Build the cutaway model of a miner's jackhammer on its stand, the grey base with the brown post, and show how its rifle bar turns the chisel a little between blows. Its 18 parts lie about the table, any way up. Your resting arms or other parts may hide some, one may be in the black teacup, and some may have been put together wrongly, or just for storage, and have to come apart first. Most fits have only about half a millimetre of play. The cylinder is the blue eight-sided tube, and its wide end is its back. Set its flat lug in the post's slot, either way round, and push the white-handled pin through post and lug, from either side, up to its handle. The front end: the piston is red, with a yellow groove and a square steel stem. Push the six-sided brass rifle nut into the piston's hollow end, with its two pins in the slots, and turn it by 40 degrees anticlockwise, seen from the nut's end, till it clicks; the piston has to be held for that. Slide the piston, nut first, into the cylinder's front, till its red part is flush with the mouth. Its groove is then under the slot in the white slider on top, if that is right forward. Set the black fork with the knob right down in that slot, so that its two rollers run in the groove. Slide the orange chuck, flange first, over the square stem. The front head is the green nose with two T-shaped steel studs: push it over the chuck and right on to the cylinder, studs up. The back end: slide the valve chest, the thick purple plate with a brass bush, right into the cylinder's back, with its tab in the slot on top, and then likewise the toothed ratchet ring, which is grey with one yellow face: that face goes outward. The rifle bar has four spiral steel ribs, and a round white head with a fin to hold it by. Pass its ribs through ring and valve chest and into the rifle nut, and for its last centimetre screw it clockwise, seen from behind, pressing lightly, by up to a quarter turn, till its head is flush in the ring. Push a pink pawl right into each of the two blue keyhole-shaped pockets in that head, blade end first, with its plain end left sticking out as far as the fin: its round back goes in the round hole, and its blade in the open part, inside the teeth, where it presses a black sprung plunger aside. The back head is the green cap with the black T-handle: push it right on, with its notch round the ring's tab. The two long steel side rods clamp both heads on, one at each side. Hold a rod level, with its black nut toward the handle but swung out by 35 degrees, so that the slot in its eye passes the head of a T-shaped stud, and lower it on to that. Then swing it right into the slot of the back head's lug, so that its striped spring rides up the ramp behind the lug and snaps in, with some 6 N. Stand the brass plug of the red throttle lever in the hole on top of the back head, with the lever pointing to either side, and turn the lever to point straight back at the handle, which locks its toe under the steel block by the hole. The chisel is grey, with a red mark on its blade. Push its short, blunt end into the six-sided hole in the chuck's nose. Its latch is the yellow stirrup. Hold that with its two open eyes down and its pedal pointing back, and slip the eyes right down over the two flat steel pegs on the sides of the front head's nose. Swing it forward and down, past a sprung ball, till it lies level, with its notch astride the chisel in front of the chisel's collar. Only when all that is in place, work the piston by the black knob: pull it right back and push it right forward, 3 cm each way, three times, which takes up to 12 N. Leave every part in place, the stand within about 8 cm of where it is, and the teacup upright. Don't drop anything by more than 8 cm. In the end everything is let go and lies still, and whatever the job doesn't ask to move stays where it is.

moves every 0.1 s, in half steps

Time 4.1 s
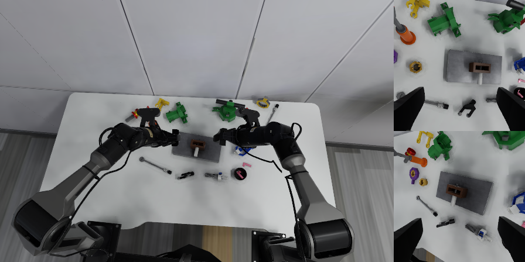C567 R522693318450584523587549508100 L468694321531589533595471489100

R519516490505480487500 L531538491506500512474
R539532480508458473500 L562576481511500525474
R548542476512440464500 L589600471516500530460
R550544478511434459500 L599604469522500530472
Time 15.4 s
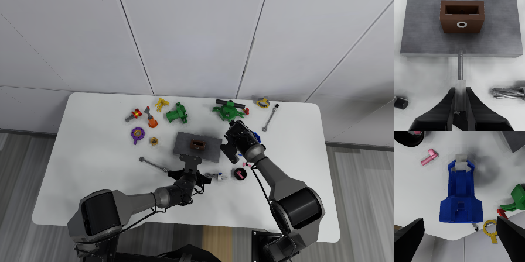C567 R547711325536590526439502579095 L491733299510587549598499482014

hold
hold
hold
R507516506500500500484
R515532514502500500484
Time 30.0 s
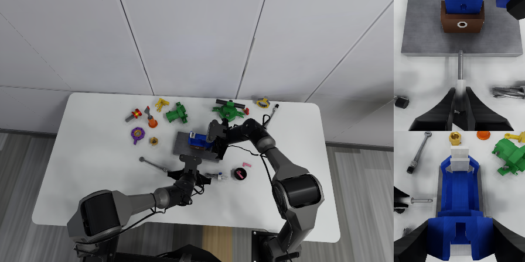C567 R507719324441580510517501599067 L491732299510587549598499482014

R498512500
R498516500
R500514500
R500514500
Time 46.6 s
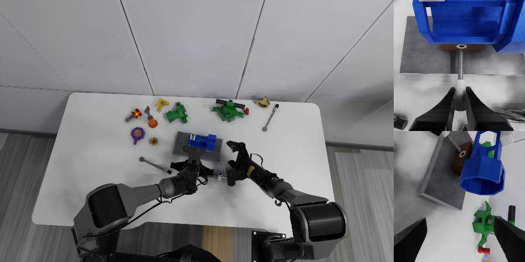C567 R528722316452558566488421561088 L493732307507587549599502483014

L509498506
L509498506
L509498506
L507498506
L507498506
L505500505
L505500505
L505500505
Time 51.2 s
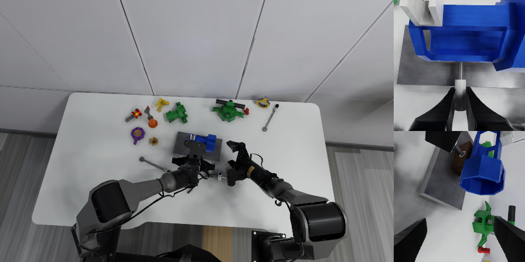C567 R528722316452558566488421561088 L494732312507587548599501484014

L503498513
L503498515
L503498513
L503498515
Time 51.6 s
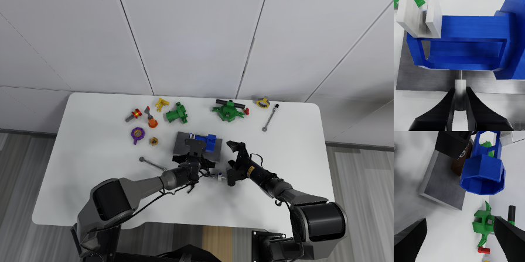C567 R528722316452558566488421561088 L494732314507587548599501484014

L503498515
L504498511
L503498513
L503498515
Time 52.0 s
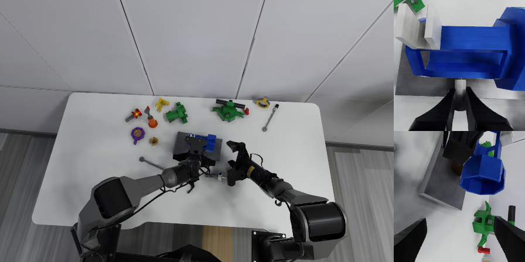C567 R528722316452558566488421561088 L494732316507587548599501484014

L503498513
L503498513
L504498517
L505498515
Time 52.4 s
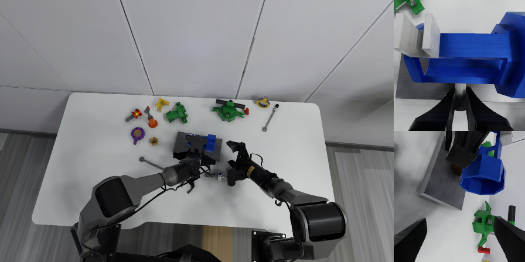C567 R528722316452558566488421561088 L495732317507587548599502483014

L506498520
L505498522
L500500500500500500490
L500500500
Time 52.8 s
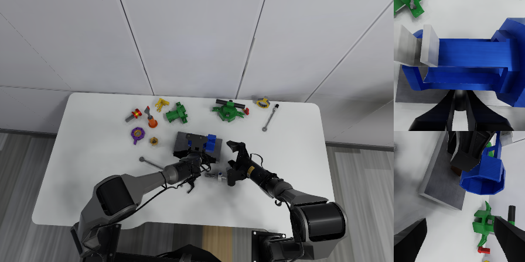C567 R528722316452558566488421561088 L495732318506588548599502483014

hold
hold
L500500500500500500514
L500500500500500500510
L500500500500500500507
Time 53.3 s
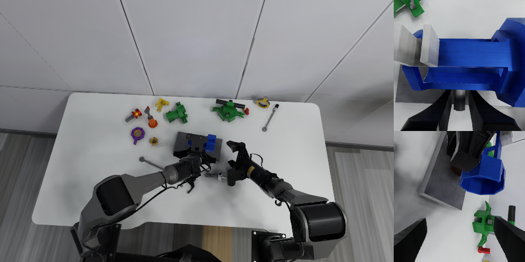C567 R528722316452558566488421561088 L495732318506588548599502483023

hold
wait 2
L485460476500504498500
L468418452501508496500
L423432468505520489500
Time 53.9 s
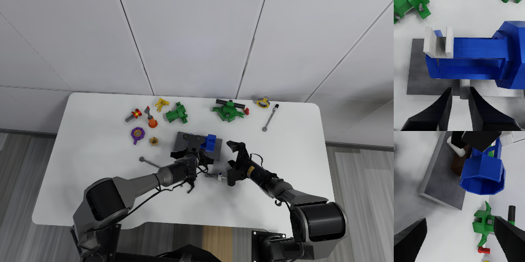C567 R528722316452558566488421561088 L491726315509587548598500481023

L386464495506532481500
L364500529512536476507
L359510554520538474507
L383498554528534474507
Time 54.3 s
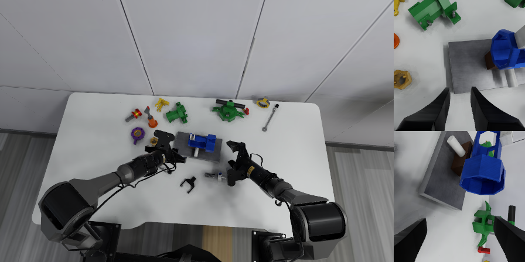C567 R528722316452558566488421561088 L468725320528582549593488466029

L424484538529524480500
L423474542537522480500
L406454561553514481500
L386440577564506480500
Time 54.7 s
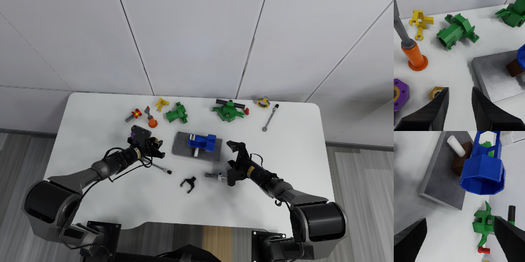C567 R528722316452558566488421561088 L453722330543566562588486454032

L393430591572502490500
L403426603573496494500
L439452570549494499500
L472472535527498500500
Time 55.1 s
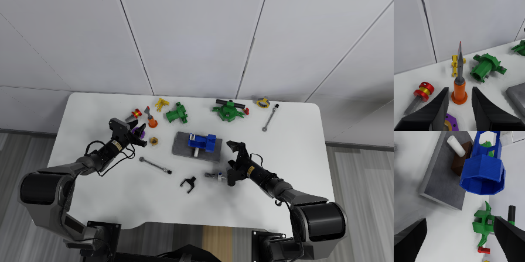C567 R528722316452558566488421561088 L438713344544541580588499453032

L495486511510500500500
L501494504
L502496502
L502496500
L502496500
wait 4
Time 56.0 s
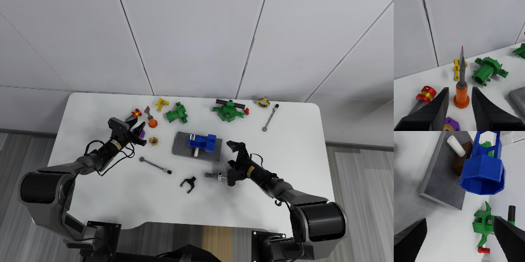C567 R528722316452558566488421561088 L438712344544539581588500453032

hold
hold
hold
hold
L509506514500500500491
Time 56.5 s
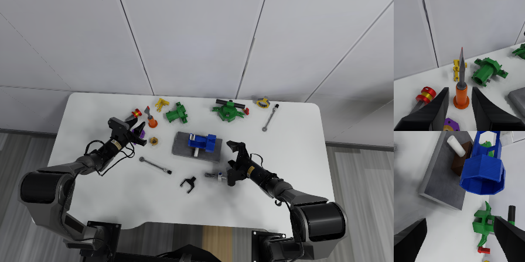C567 R528722316452558566488421561088 L438711345544538581588500452030

L518512529500500500491
L523516536500500500494
L524518532
L519518527
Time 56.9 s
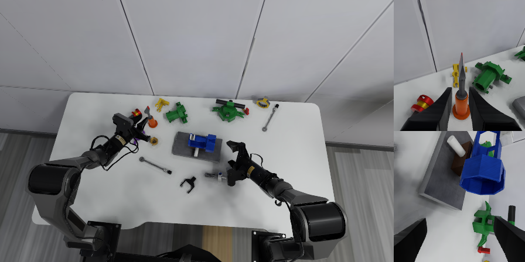C567 R528722316452558566488421561088 L441713350545537582588501452023

L511514517
L508514512
L506514510
L508516512
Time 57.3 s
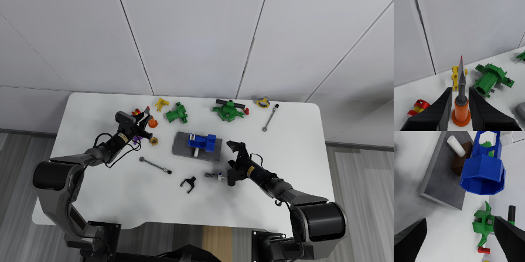C567 R528722316452558566488421561088 L443714353545536582588500452023

L508516512
L510516512
L510516512
L506514508
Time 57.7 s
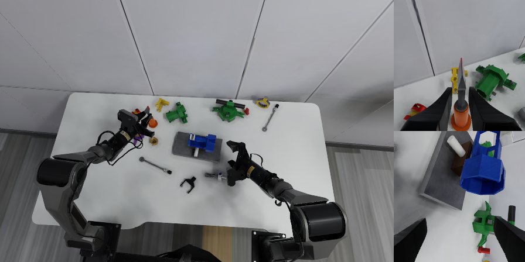C567 R528722316452558566488421561088 L444715355545536582588500452023

L503512503
L500510500
L500510500
L500508498
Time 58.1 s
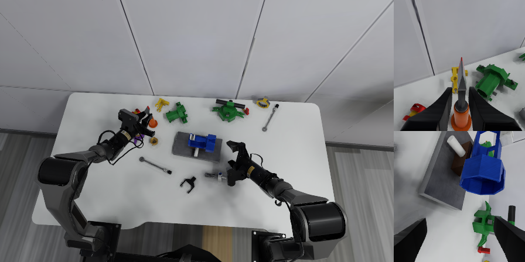C567 R528722316452558566488421561088 L444716356544537582588500452023

L500506498
L500506498
L500506498
L500506498
L500504498
hold
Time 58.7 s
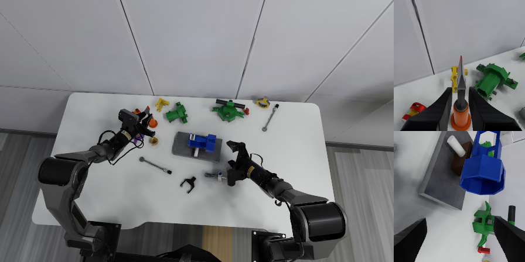C567 R528722316452558566488421561088 L444716355544538581588500452023

hold
L500502500500498500477
L500500500500500500477
L500500500500500500490
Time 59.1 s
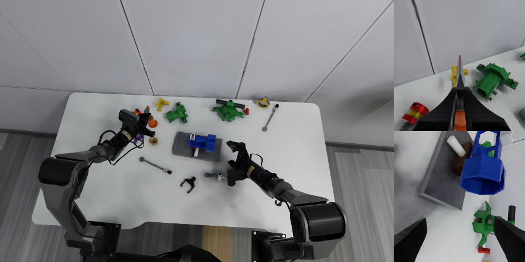C567 R528722316452558566488421561088 L444716355544538582588500453010

L498502500500500500491
L498502500500500500491
L498502500500500500491
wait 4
L500496498
L500490498
L500484498
L500478498
L500472498
L502464498
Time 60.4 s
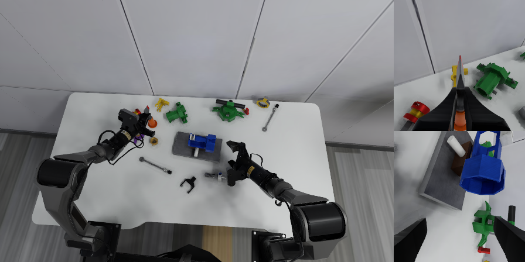C567 R528722316452558566488421561088 L444715355543539581588501453010

L502460500
L504458501
L504456501
L503456503
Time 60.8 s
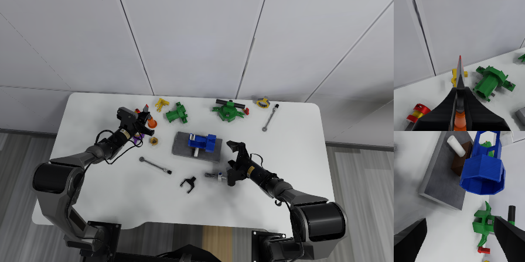C567 R528722316452558566488421561088 L444712355543540581588500453010

L502454502
L502456502
L502464502
L502472502
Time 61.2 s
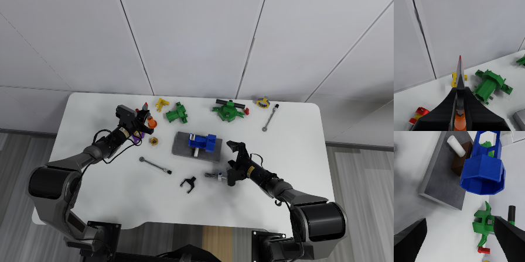C567 R528722316452558566488421561088 L444708355543540581588500453010

L502476502
L502478502
L502478502
L502478502
L502478502
L502478502
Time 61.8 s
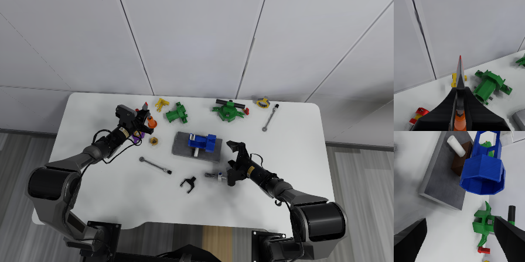C567 R528722316452558566488421561088 L444707355544539581588500453010

L502482502
L502488502
L500494502
hold
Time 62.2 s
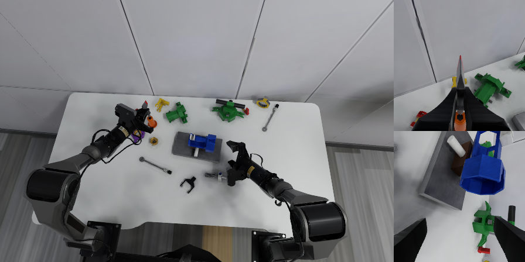C567 R528722316452558566488421561088 L445706355544538581588501452010

hold
hold
L477498501487484493491
L452494502476470486491
L429498498468454480491
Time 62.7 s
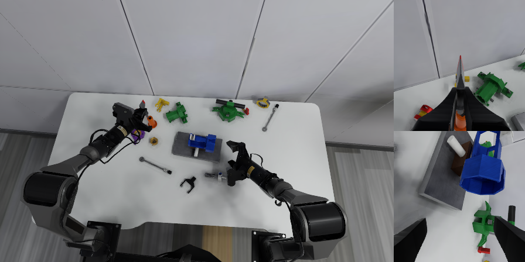C567 R528722316452558566488421561088 L441705355538543582592495460010

L413504495463444475491
L407516487460438470491
L408522481460438468491
L412528474462438467491
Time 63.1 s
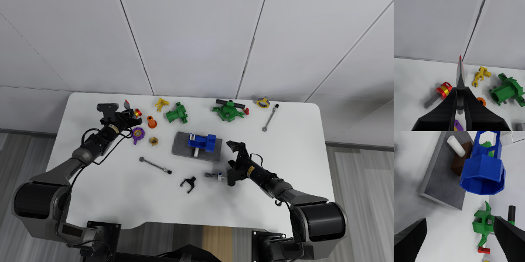C567 R528722316452558566488421561088 L427707353518556581597477495010

L417532469463438465491
L422538462463438463491
L428542455463438463491
L437544451465438463491
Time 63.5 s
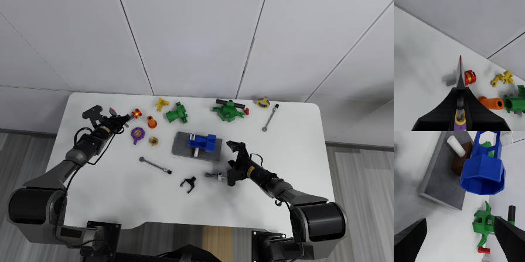C567 R528722316452558566488421561088 L414712347503570571586462534010

L442546448465438463491
L451548444466440462491
L458548439466440462491
L469546438466440460491
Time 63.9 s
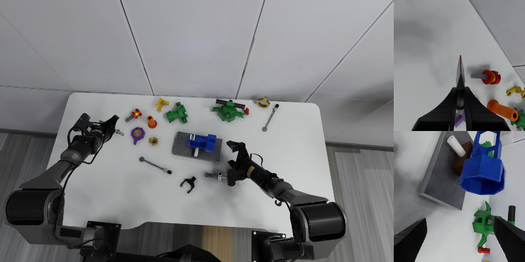C567 R528722316452558566488421561088 L406719338496582557561457567010

L475546437464440459491
L483544437464440459491
L492544437465442457491
L501542441465442457491
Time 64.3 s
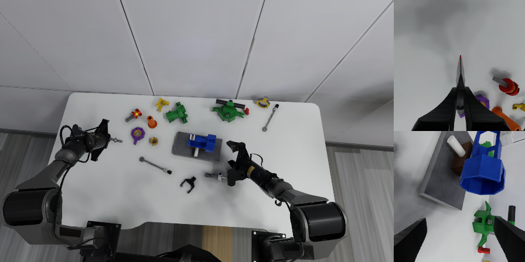C567 R528722316452558566488421561088 L403724329499591540525461589010

L507542442465442457491
L516538446463442455491
L522536450463444455491
L528532459463444453491
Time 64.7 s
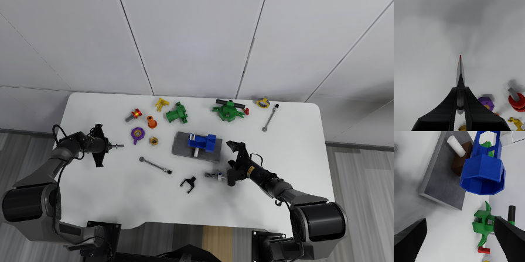C567 R528722316452558566488421561088 L404727322508596527492474596010

L532530466464446451491
L530546478468456458491
L528562486475466466491
L521550488482480478491
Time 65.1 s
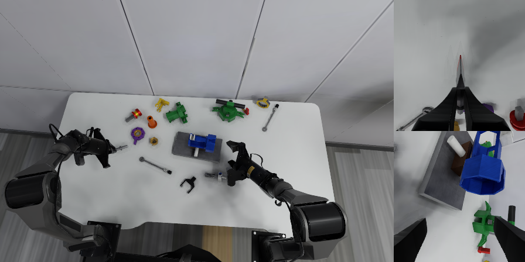C567 R528722316452558566488421561088 L408734319524596516462494592010

L512530490490490488491
L506516493495498495491
L504512493
L504512491
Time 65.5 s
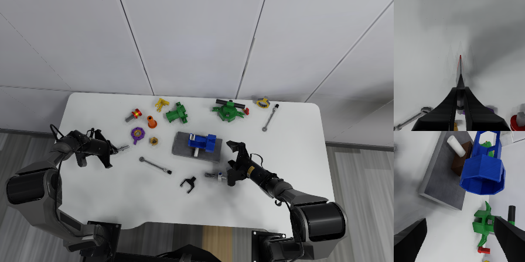C567 R528722316452558566488421561088 L409735319526595516459496591010

L504512493
L504512493
L504512493
L504512491
L504512493
L504510493
L504510493
L504508493
L504508493
L504508493
L504508493
L504508493
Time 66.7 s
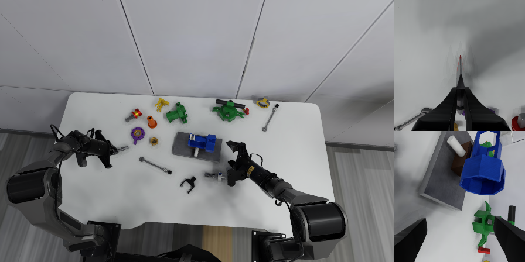C567 R528722316452558566488421561088 L409736319527595515459497591010

L503508495
L503506495
L503504495
L501502496
L501502496
L503502497
L503502495
L503502497
L503502497
L503502497
L501508494496500499491
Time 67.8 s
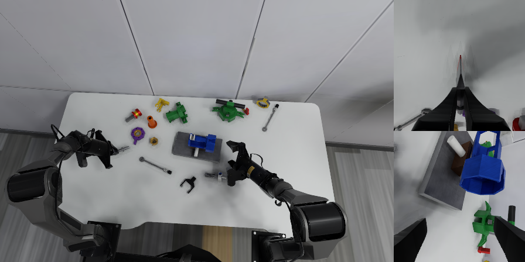C567 R528722316452558566488421561088 L409736319527595514459498591010

L499512494496498501491
L499514496
L500514498
L500514498
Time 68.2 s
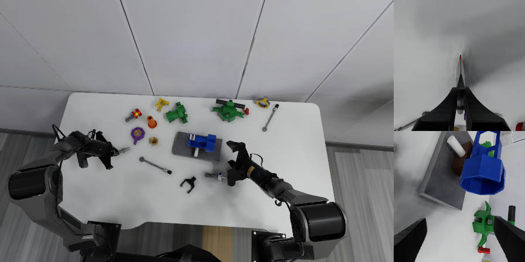C567 R528722316452558566488421561088 L409738318527595512459500591010

L500512498
L500512498
L500514498
L498516498
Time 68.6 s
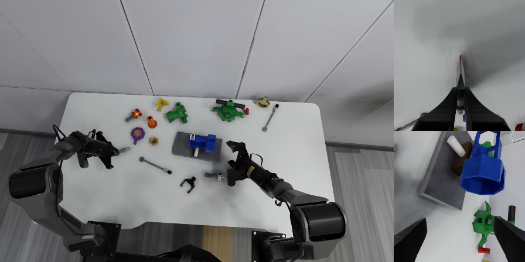C567 R528722316452558566488421561088 L409738318528595513458500591010

L500500500
L500500500500500500491
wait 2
L500502502500500500523
L500502502500500500523
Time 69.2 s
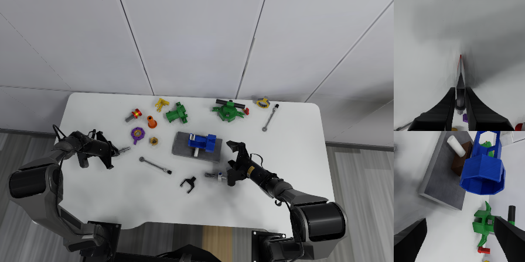C567 R528722316452558566488421561088 L409739318528595513458500591022

L500502502500500500517
hold
hold
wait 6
R502470544500514492495 L488460497503508503500
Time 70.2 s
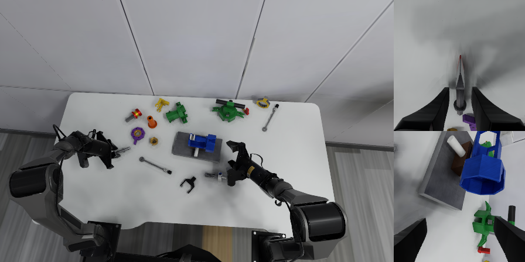C567 R528722317452559566487422561087 L409738319528595513458500591031

R505440589502528484495 L479420495507516506500
R486406608494538488493 L482424506514536509500
R469388600486542499495 L490450516521556515500
R435390563473538512493 L499478522523568515500
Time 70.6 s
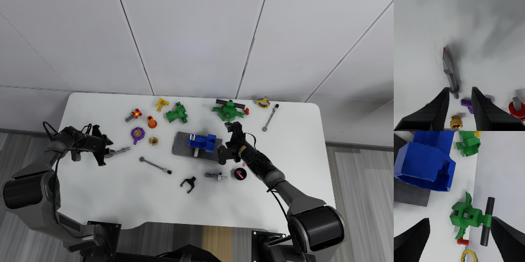C567 R524709334468563571493424564079 L406729322526595517476489597031

R410394535465534521495 L504488526525572518500
R384410505455528527493 L508490530527572518500
R370426487450522530495 L509496531525572518500
R361456473446518529493 L509498533525572518500
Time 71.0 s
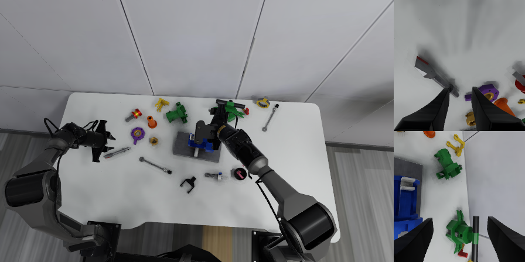C567 R504693337469573562513439578070 L407728326526595520517476596031

R356474466444518528494 L509498535527572518500
R353502463443520524492 L510498537529572519500
R353522463444520522495 L512496538529570517500
R362556465447522517493 L512496540529570517500
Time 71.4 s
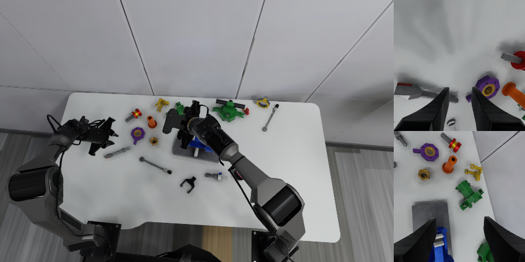C567 R479693333465583543528466590060 L408728332526594523554466577031

R372580469450522513495 L512496540527570518500
R390602477455524508500 L512496540529570519505
R402614480459524507500 L512494540529570519505
R418626484464522506500 L512494540529570519500
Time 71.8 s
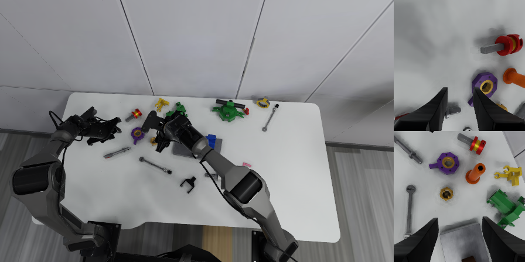C567 R461712330466590527541489590057 L409728338528592527582462544035

R430630484468522505500 L512494540529568519500
R456584486479514503500 L514494538527568518500
R478534489489508504500 L514494538527570518500
R489496493 L514494536527570518500
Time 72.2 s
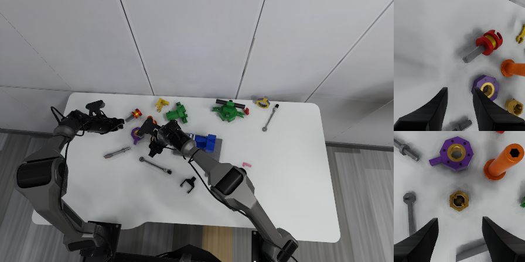C567 R455728328468593519549499587057 L410727345529591531595468504035

R492480498 L515496532527570518500
R492480500 L518496531527570516500
R492480500 L520496531525572516500
R494484499 L520494529525572516500
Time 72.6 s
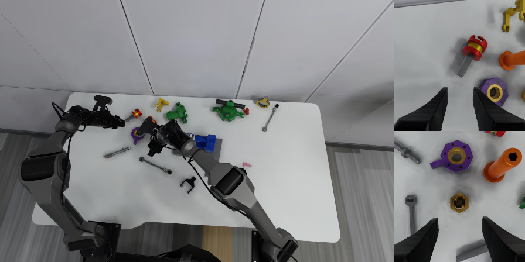C567 R454727328467592519549499587057 L411727352533589533591480463035

R497488497 L518494529525570516500
R497488497 L519494527527570516500
R497488497 L519496527527570516500
R497488497 L517496516518548510500
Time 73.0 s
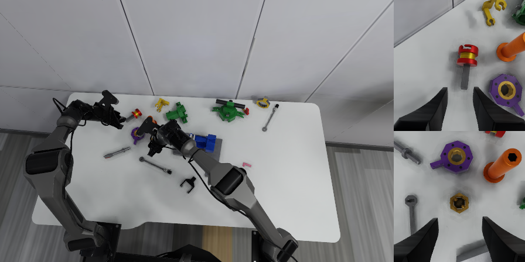C567 R454727329467592519549499587057 L413727357536587533571497430035

R497488497 L513496505507526504500
R499490496 L511496496500510500500
R499490496 L512496494
R499492496 L510498494
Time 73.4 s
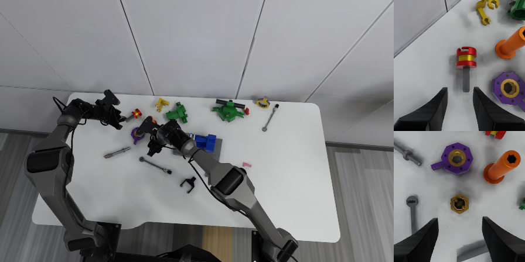C567 R454727329466592519549500587057 L413727358537587533567499426035

R501494496 L510498494
R501494496 L510498494
R501494496 L510498494
R501496496 L510498494
R501496496 L507498495
R501496496 L505498497
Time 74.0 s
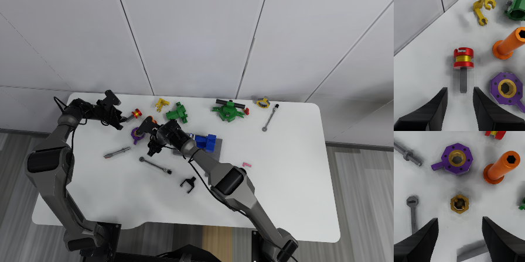C567 R454726329466592520549500587057 L414727357538587532566498425035

R501496496
R501496496
R501498496
hold
